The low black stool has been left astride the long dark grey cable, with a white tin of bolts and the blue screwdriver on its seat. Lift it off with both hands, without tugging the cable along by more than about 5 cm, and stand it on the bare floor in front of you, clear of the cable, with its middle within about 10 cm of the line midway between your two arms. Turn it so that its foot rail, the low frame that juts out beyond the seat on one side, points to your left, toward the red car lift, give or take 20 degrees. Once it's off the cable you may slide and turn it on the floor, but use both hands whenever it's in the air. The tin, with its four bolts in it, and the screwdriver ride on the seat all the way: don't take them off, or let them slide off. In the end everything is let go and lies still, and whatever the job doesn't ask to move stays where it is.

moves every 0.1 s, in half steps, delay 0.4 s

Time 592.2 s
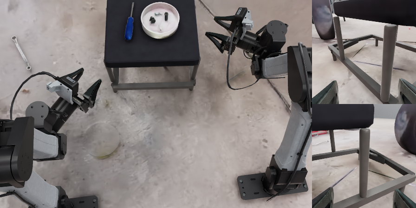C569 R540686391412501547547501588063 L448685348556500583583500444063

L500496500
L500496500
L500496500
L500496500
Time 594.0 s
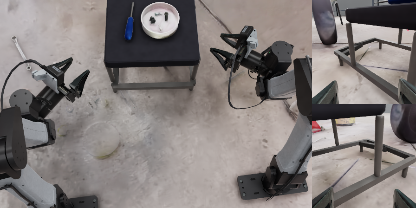C569 R544689378417504556556506583063 L440682354560496580580503440064

R500476450512546501500 L502538547482522496500
R500480452510544501500 L505538545482520496500
R495480455510548501500 L510542552482520496500
R495478459510556503500 L517544556482522496500
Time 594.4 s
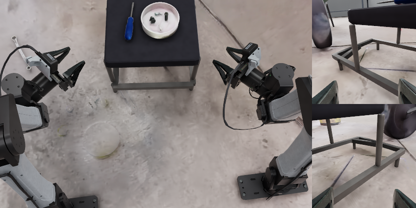C569 R546688365430506571571504570063 L437681363569497572572505431064

R500480470508548503500 L518542549482518496500
R499482474508556503500 L528542552482520496500
R499484478505566505500 L542544553480524496500
R497492477504554502500 L539542545482520496500
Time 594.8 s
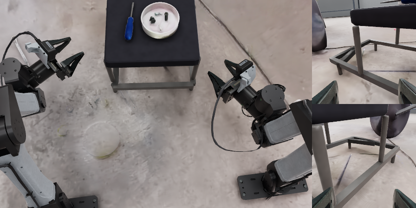C569 R541688353441505581581501559063 L436681372576497565565505424064

R503494490503560504500 L543546543480520496500
R511496505503566504500 L544548537480520496500
R494496501503554504500 L542544539482520496500
R499494506503550504500 L542546533482518496500
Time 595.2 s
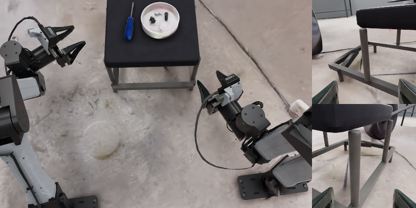C569 R534686346453504588588499547063 L437680380581497559559506420064

R511496511503546504500 L537546525480516496500
R505500513502540504500 L533546524480514498500
R499506508500530502500 L530546520480514498500
R501506506500526502500 L528544517480512498500
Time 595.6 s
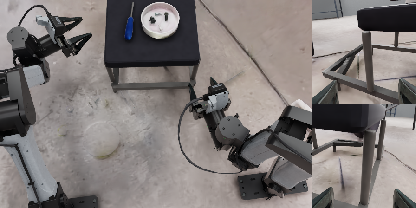C569 R529686342474503596596498526063 L443681388586497550550506414064

R500510504498522498500 L526548515482510496500
R498514504498516498500 L523548511482508496500
R495514505498516498500 L523548511482508496500
R493516509498518498500 L523544513482510498500
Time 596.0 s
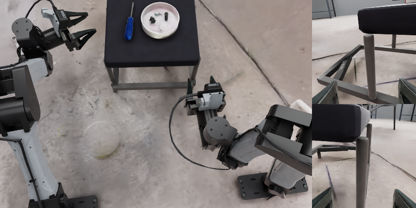C569 R528684344490500599599500510063 L446680392589498545545506411064

R491514511498518498500 L522540515484510498500
R493514507498514496500 L519542508482508498500
R498516502497510496500 L518548502482506498500
R498516500497506496500 L516550500482504496500
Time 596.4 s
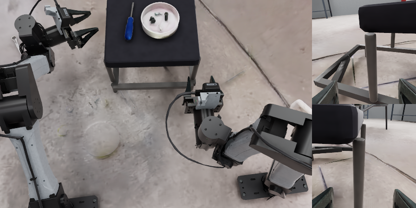C569 R528684344497500600600500503063 L447681394591498542542505409064

R496514500497504496500 L514548502484504496500
R494512499 L514546502486502496500
R494510499 L514538502488502499500
R494510499 L508518501492502499500
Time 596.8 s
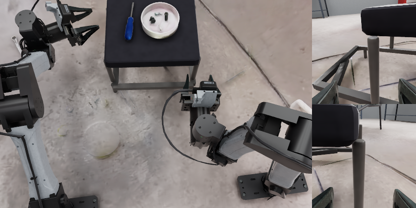C569 R528684346503500600600500497063 L448681395592499540540505408064

R498510500 L504504500
R500506500
hold
hold
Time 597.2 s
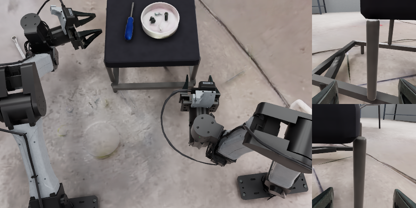C569 R527685346504501600600499496063 L450686395592500538538499408064

L498498502
hold
hold
hold
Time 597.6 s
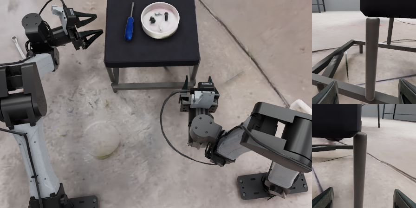C569 R527686346505501600600498495063 L450687395593500538538497408064

hold
R497504512 L514498500
R495508524 L528498499
R495508542 L552494504
R496506550 L566490506
R497500546 L562488507
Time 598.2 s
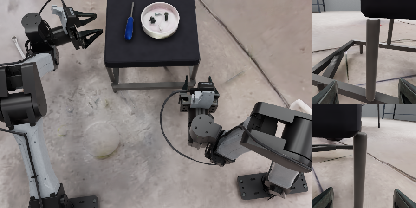C569 R527686346505501600600498495063 L450687395593500538538498407064

R494494537502496502487 L547480512500498500488
R494490530502496500487 L530472516502494500488
R497488528500496500493 L522468519502494500492
R499492524 L516470516502494500500
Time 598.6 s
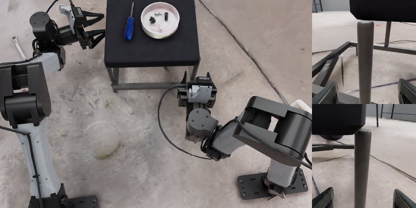C569 R526688351507501600600498493063 L458687395593500536536497407064

R500492520 L515470512
R498490514 L515474508
R498482516502496500484 L519468506504498500484
R500474518502496502484 L519460508504498500484
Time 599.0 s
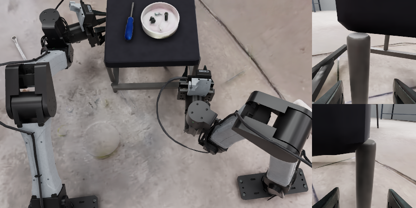C569 R526687355507501600600499493051 L464686397593501536536497407052

R502474516504498502491 L515462508506498501491
R501476510 L509466505506498501500
R499478506 L506470503506498501500
R502478504 L502472502506496499500
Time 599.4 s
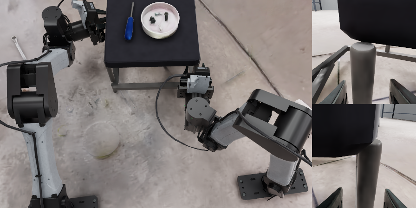C569 R526687357506502600600497494040 L466685398593501536536496407041

R502478504 L502470502506496499500
R502480504 L502470500506498499500
R502480504 L504472500
R502486502 L504474498
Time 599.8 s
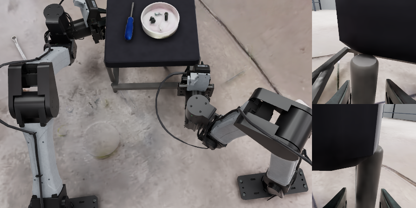C569 R526687358506502600600497494036 L467684399593501536536496407037

R500492502 L502474498
L500476498
L500480498
L498490500
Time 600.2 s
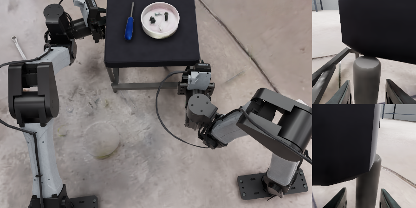C569 R526685359505501600600498495036 L467683399593501537537496407037

L498502500
L500508500
L500508500
L500508500
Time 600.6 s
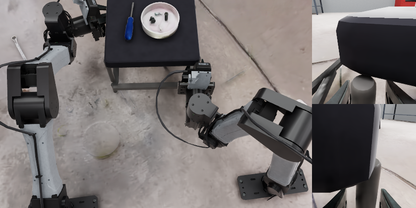C569 R526685359505501600600498495036 L467680399593500537537498407037

L500508500
L500508500
L500508500
L500506500
L500508500
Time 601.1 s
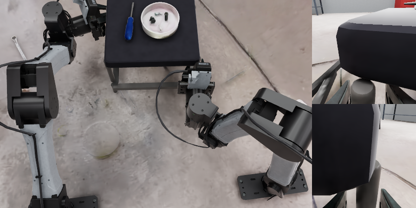C569 R526684359505501600600499495036 L467679399593500537537499407037

L500508500
R502500500498500500464 L500506500498500502464
R500502500498500500464 L500506500498500502464
R498502500498498500486 L500506498498502500484
R496500500498496498486 L503506494496504500487
R496500500498496498486 L503506494496504500487
R496502500 L503506494496504500487
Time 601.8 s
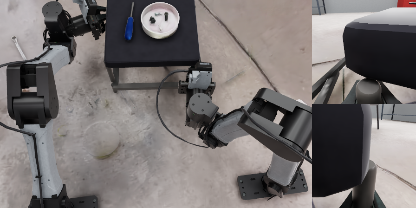C569 R526684359506501600600499494015 L467679400592500539539499408016

R494498499 L503502494
R494496499502496500490 L501500494498504500490
R496480500504498502490 L503482494502504500490
R494462499505498505490 L503466494506504501490
R494432499509498509490 L503434494508504501490
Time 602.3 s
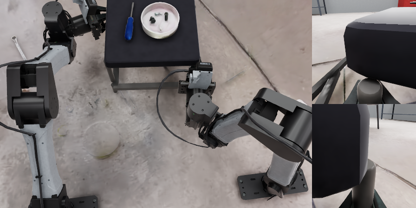C569 R526684359506501600600500494015 L467679400592500539539500408014

R496402500511498511490 L503402492512504499490
R498380502514500514490 L503382492514502500490
R500362500520502515490 L503362490516502498490
R498368500524504517490 L501362492520502498490
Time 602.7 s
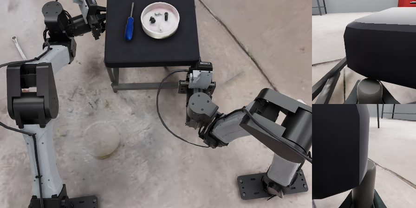C569 R526684359506502600600500494015 L467679400592500539539500408014

R498378502528504519490 L501364492522500499490
R500384504529502524490 L499364490527496497490
R503384506531500524490 L498364486527494497490
R509380509533494524490 L497362477529488497490
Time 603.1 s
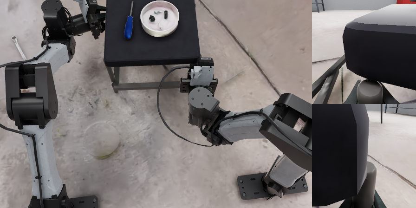C569 R527682359503508600600498497015 L467679400593502538538497408014

R513380512533488526490 L494362469529482495490
R509382507535490528490 L495360471531486496490
R503382504535494528490 L498358480531492496490
R498380502535498530490 L499358488531496494490
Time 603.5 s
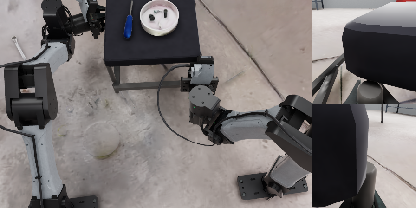C569 R527681359502508600600496498015 L467679399592503539539496408014

R500380500535502530490 L499358488531498494490
R498380500535502530490 L499358488531498494490
R500380500537502531490 L499358488531498494490
R509376507539492531490 L495358475531488494490
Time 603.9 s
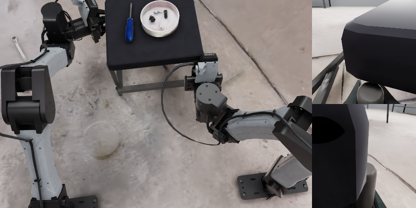C569 R528681361497509600600495503015 L466679397590505544544496410014

R509380509539494531490 L495360475533488494490
R512382514538484533490 L494360465535480494490
R520386520538476533490 L497362455541474495490
R518394516536478535490 L501362460543478495490
